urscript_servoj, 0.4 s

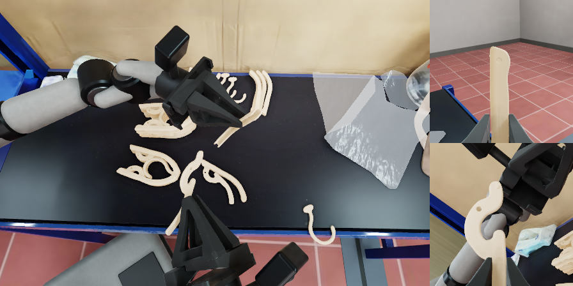R joints -16 68 -48 -125 89 5 -39, 368 -8 222, 27 96 11, 61 -8 -79, 9. L joints 7 31 -4 -115 31 -1 -57, 485 59 229, 34 -93 13, -93 -35 -5, 11. Camera 365 -80 550, 21 36 -91, 83 -56 -3
servoj([-0.2791, 1.1810, -0.8404, -2.1835, 1.5505, 0.0846, -0.6836]) # right
rq_move(230) # right
servoj([0.1141, 0.5425, -0.0709, -2.0021, 0.5362, -0.0159, -1.0016]) # left
rq_move(223) # left

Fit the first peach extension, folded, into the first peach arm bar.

servoj([-0.2370, 1.1251, -0.8393, -2.1980, 1.7113, 0.0561, -0.6952]) # right
rq_move(255) # right
servoj([0.1194, 0.4150, -0.0700, -1.8590, 0.6035, -0.2158, -1.1700]) # left
rq_move(255) # left
